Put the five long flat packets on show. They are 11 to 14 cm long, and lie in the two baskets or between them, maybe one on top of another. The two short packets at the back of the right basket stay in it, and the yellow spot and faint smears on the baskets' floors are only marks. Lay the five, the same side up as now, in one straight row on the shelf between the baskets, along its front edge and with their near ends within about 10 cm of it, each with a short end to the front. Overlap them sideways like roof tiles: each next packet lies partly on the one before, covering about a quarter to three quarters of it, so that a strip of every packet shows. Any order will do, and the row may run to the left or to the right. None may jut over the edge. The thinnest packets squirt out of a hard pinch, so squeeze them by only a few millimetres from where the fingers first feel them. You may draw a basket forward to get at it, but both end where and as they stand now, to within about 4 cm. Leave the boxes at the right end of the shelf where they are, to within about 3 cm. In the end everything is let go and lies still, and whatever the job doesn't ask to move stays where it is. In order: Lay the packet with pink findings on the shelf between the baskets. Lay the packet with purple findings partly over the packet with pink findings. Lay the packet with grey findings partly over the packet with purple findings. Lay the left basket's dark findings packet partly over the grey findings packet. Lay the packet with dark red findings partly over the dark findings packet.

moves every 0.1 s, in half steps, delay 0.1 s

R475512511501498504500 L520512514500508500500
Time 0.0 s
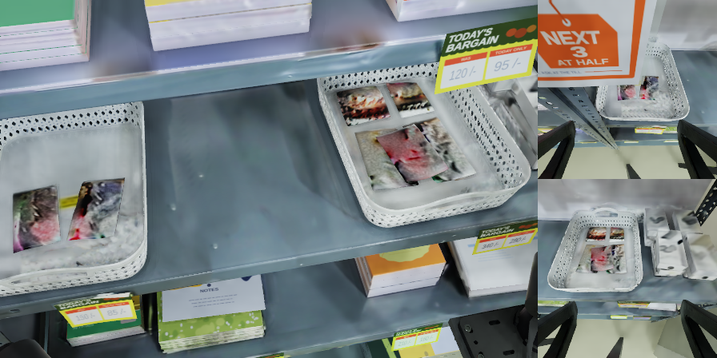C552 R591617350484556581598498521098 L418614318487553584598496518098

R449526520503496507500 L542526527498516498500
R447524522502496509500 L543524529501518496500
R436520526509494514500 L552522535505520495500
R427516530514492519500 L559520540507520495500
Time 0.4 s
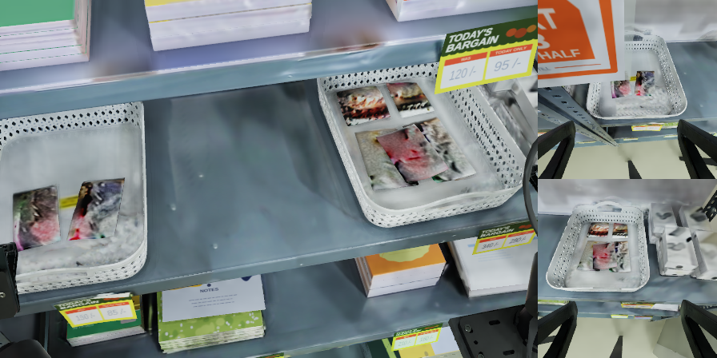C552 R586622352484557580597497522098 L422619321491555583599498512098

R415524536516488520500 L568526546507520497500
R433508527515490517500 L554512535509518496500
R429500527521488516495 L555510540511516496500
R425502528525488515495 L560514549512514500500
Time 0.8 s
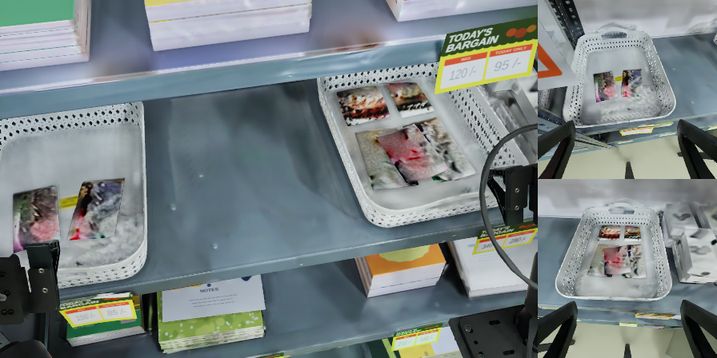C552 R576628356478553582597500526097 L430624327498555583600499503098

R420516533528492512500 L566524558513514505500
R453506533524506513500 L552510547511510504500
R454498534520512512500 L550504555511510504500
R450496535516512509500 L552506566513510505500
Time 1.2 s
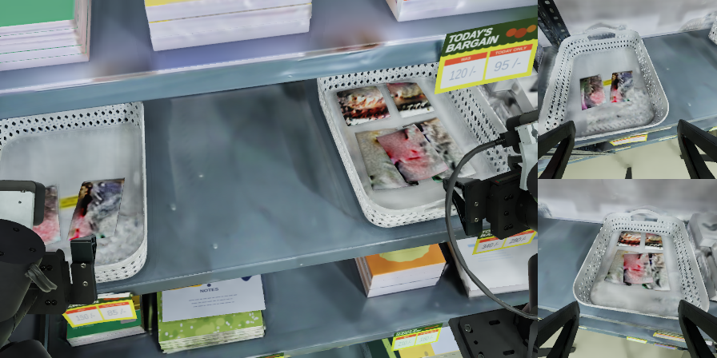C552 R565633359469546583594500535094 L437630333500554584600502498098

R446508536514512503500 L551518573513510507500
R451516543502514498500 L537520579512510502495
R457516551494518499500 L526514585513508496500
R462512547490516500500 L519504579513508495500
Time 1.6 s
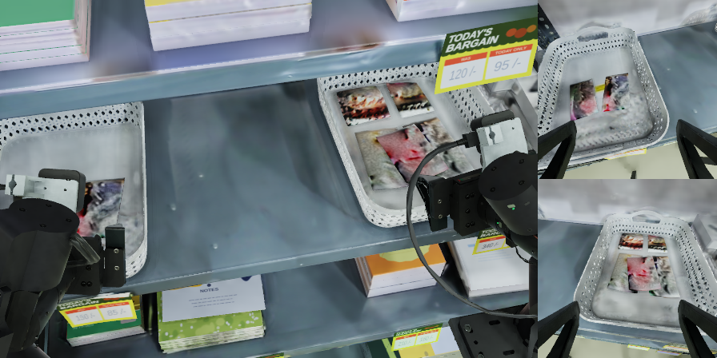C552 R558638363476547585596496529094 L441638342497554584600507500095

R463522550484508501494 L513508576508512491500
R470524559479504502494 L503510576504514489500
R474516558481502504500 L494508568502510488500
R477510563480492506500 L500512559500514490500
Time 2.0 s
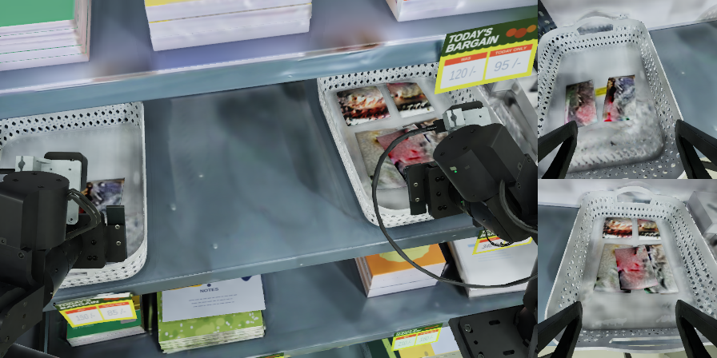C552 R558646371491559580598491518089 L437645352493559580600505505094

R476498567484486511500 L508508553500518490500
R482492570485486513500 L505508548500516492500
R476492560488482510500 L498504542499512494500
R469484545496480509500 L505488536505512495500
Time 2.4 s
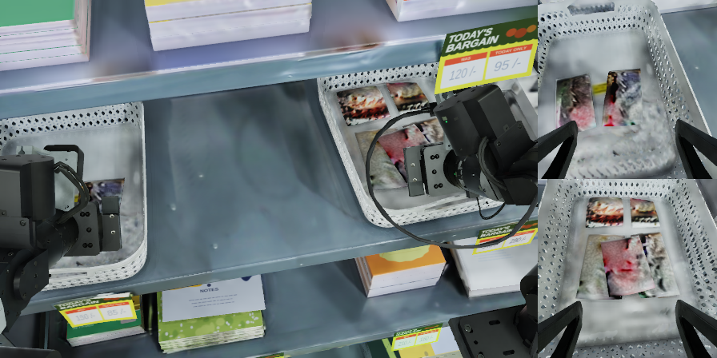C552 R561652380494571570598493516089 L435652357497567574600501503094

R477486534500478510500 L505482536509512498500
R484482531502478511500 L505480536508512500500
R492488529500478508500 L501480537510512500500
R491490525501478506500 L501478537510510500500
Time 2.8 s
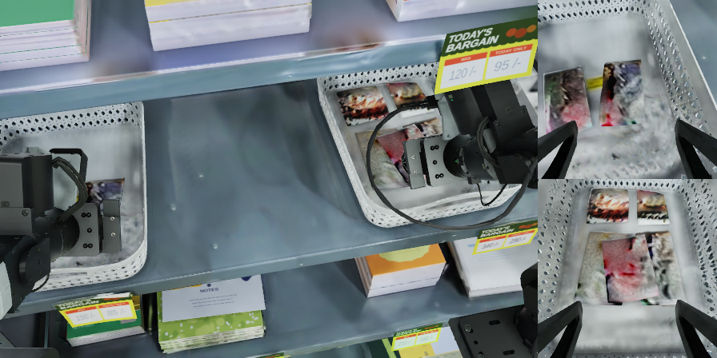C552 R561655383488575565598497522089 L434657358500572570600500501094

R487488524503478507500 L501476537510510500500
R487486524503480507500 L503472537512510500500
R489488524503480505500 L500474539512508500500
R491488525503482505500 L500472539512508500500
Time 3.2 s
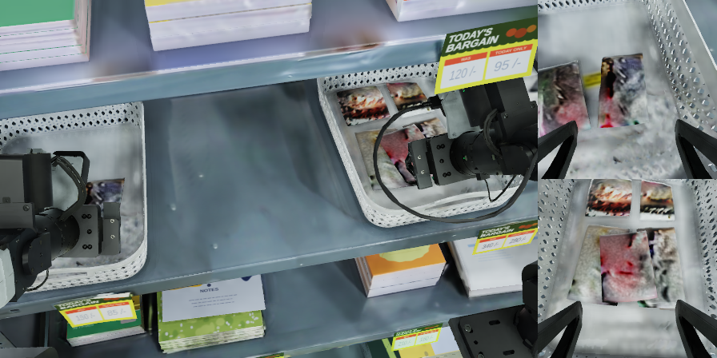C552 R563657384484578561596499528089 L434660359501574567600500499094

R489480524507486505500 L501468537512508500500
R485476524509488506500 L501462535514506501500
R483472523511490506500 L504460533516506501500
R485472524511492504500 L504462529514506501500
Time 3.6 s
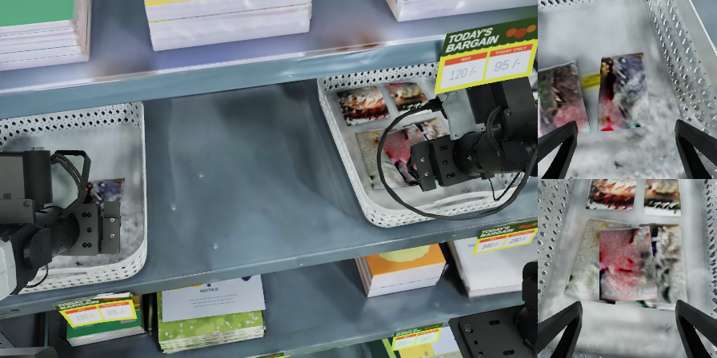C552 R563658384481579558595500532089 L433661360502575566600500498094

R487474524511494504500 L502464529514506501500
R489474522509496504500 L503464527514506501500
R492476521509496504500 L504470523512504500500
R493484515505498503500 L501482515508502500500
